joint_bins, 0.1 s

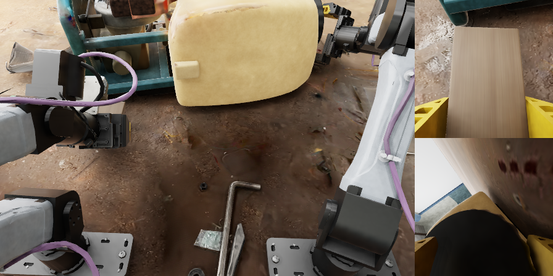R joints -21 140 95 10 -58 90, 583 -279 78, 70 64 -30, -54 21 -82, 93. L joints -2 46 16 -22 -3 -4, 228 208 58, 62 2 -78, 4 -100 0, 71. Camera -155 -19 498, 65 2 -76, 3 -100 0

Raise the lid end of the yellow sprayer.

128 128 128 128 128 128 255 128 128 128 128 128 128 143
